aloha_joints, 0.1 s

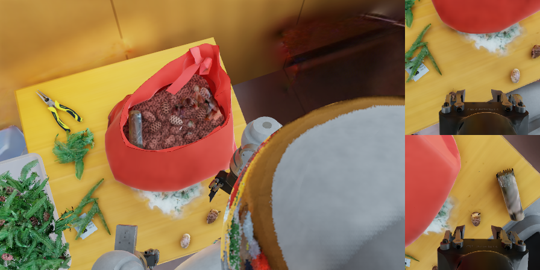R joints -67 74 0 80 120 -18 72, 274 -65 69, -13 33 -94, -81 -59 -9, 53. L joints 66 -43 36 -100 -66 28 -37, 236 155 72, 29 -14 -95, -41 -91 1, 53. Camera 10 80 1289, 35 -13 -93, -34 -94 0
[1.154, -0.753, 0.636, -1.745, -1.150, 0.483, -0.652, 0.52, -1.161, 1.297, -0.001, 1.403, 2.094, -0.310, 1.261, 0.52]

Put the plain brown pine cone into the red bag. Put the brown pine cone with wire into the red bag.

[1.162, -0.697, 0.638, -1.726, -1.137, 0.452, -0.598, 0.52, -1.154, 1.325, -0.012, 1.335, 2.069, -0.300, 1.214, 0.52]
